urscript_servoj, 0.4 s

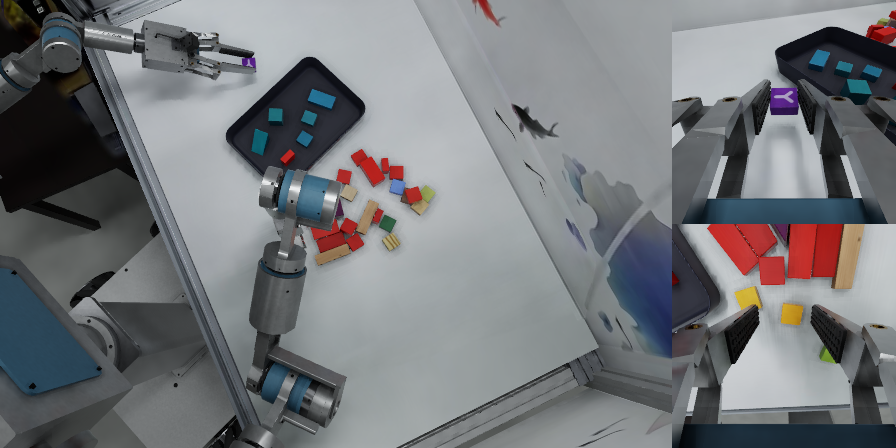R joints 148 -103 -113 -64 16 121 56, 429 -86 68, 0 1 -100, -42 -91 -1, 55. L joints -92 -79 103 -105 -39 50 31, 614 243 70, 66 -56 -50, -64 -77 0, 28. Camera 379 -265 1096, 11 12 -99, 70 -71 0
servoj([2.5775, -1.7902, -1.9785, -1.1177, 0.2794, 2.1043, 0.9744]) # right
rq_move(106) # right
servoj([-1.6004, -1.3789, 1.7967, -1.8394, -0.6725, 0.8761, 0.5345]) # left
rq_move(179) # left

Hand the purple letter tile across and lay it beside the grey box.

servoj([2.5184, -1.7835, -2.0001, -1.1415, 0.2713, 2.0692, 1.1067]) # right
rq_move(102) # right
rq_move(255) # left
